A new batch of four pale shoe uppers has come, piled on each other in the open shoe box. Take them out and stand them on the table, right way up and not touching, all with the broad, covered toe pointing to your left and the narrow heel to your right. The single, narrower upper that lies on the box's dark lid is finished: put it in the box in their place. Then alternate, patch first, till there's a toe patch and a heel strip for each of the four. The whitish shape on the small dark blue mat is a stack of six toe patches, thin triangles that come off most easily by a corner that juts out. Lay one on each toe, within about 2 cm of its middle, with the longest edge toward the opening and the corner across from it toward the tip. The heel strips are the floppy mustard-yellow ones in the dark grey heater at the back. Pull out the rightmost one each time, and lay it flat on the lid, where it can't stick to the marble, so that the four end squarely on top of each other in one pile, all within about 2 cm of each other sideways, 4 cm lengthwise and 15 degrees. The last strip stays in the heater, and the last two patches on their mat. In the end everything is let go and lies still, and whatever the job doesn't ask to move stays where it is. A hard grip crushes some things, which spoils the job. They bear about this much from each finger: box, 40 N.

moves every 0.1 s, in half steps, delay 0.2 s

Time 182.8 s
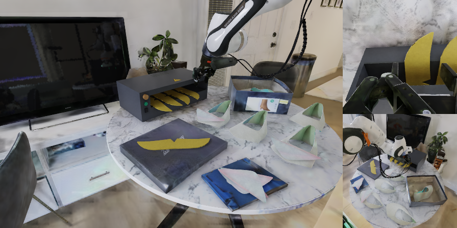C527 R536578490482594529417501444064e607465385

R474538494497494503500
R476536494497494503500
R478534495
R485524498
R490512501
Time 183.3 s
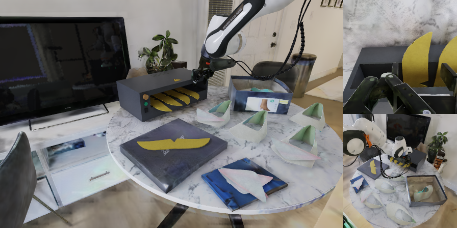C527 R534582489481594528419500442064e606468386

R496500501
R498494500
R500492498
R501494496
R503496495
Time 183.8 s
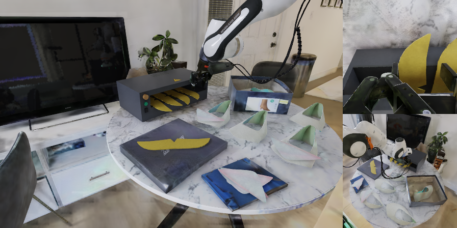C527 R533583490480594528419500441064e606470387

R503498495
R503498495
R503498495
R503498495
R503498495
R503498495
R503498495
R503498495
R503496497
R501496498
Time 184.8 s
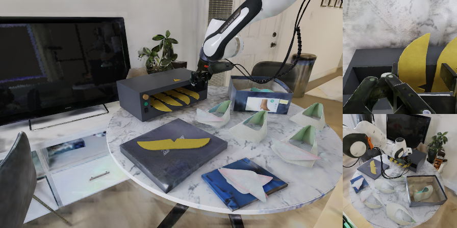C527 R533583489480594527419499442064e606470387

hold
hold
hold
hold
hold
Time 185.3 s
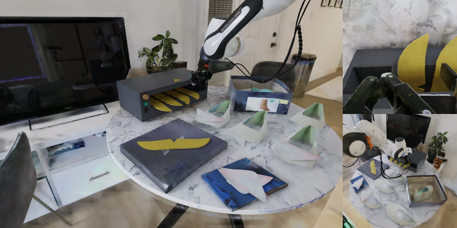C527 R533583489480594527419499441064e606470387

R497522511
R494540518502498500500
R489566528
R483588537502496500500
R479582540
R479570540
R480548536
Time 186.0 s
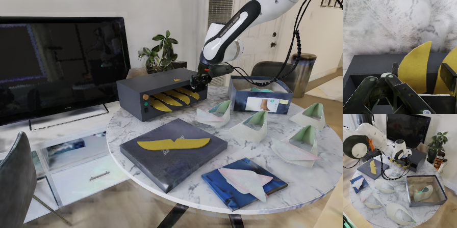C527 R533591489480595526420499440064e605474388

R482532534
R483520529
R484516525
R487516520
R488516516
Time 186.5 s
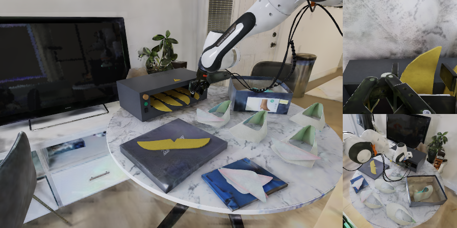C527 R532595492480594526420499440064e604480390

R489514515
R489514513
R489514513
R489512513
R491506513502498500460
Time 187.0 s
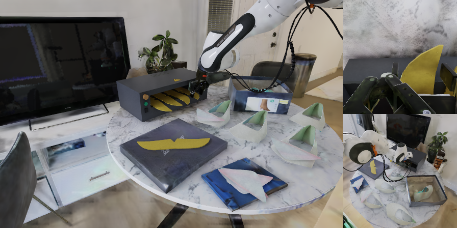C527 R531596493479594527420499440064e604482391

R495500512502500500460
R500496506500500500460
R503494503500500498460
R506496499500500498460
R505496497500500498460
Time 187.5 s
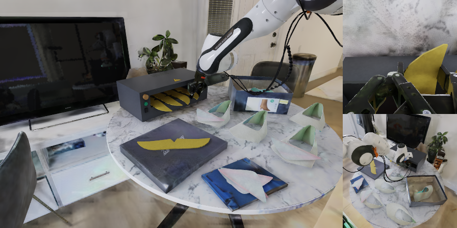C527 R529598494479594528420499440050e603485391

R505498497500500498460
R505498497
R505498497
R503498497
R503498497
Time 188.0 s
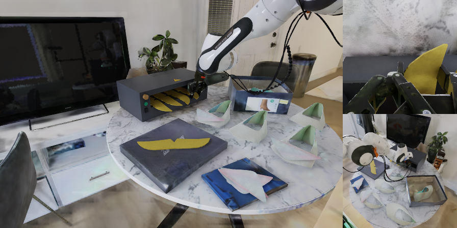C527 R530598495479594527420500440050e603484391

R516476481
R526456466
R542418446
R552386429
R557360423
R560346419
R547384432
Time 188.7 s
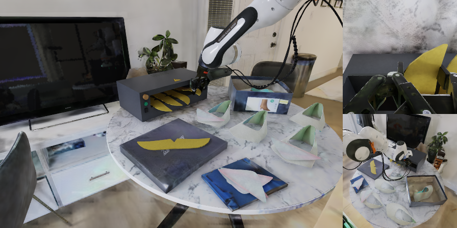C527 R534586490480594527420501439050e606472387

R543386433
R535382437494502501490
R532366438492502500490
R528348441489502499490
R523338445487502497490
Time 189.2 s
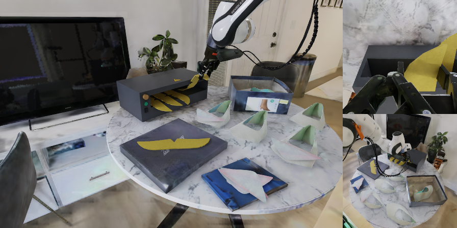C527 R541564483482594528420503440050e612452378

R519338447487500497490
R515346453487500499490
R511356462487498499490
R504404474490498502490
R496448485495498503490
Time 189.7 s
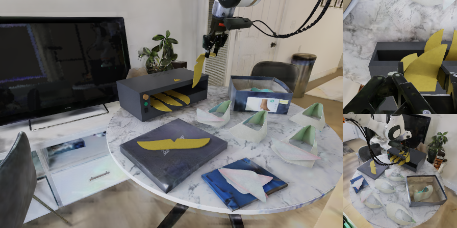C527 R546532475487597521420503440050e618440367

R490486492495498505490
R486504495495498505490
R487506497497498505490
R485504500497498505490
R488504501
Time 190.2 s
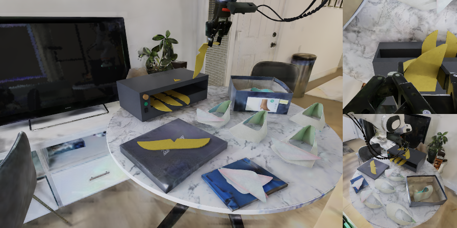C527 R547528474488597520420502440050e620437364

R490502502
R493500506
R493498506
R495498505
R497498505
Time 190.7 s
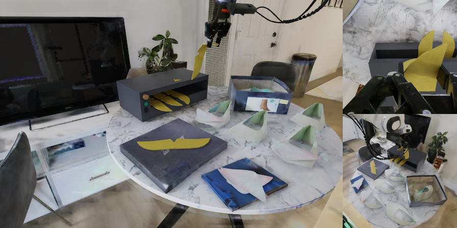C527 R546528474486597519420500440050e620437365

hold
hold
hold
hold
hold
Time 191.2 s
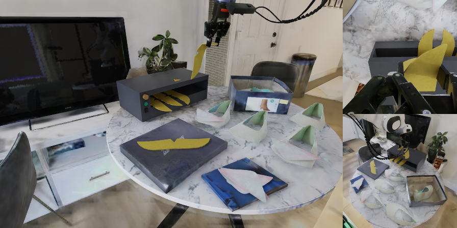C527 R545528474486597519420500440050e619437365

R484502477500492500490
R466504457500484500490
R448508435498476499490
R442510418498472499490
R442510410497470497490
R463506427500478498490
R466504426499478496490
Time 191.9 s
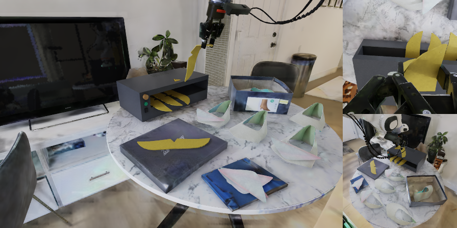C527 R535529466483597516429499429050e618437364

R468502424499476496490
R462502415499472496490
R473500426499478496490
R472500423501478496490
R471500419501476496490
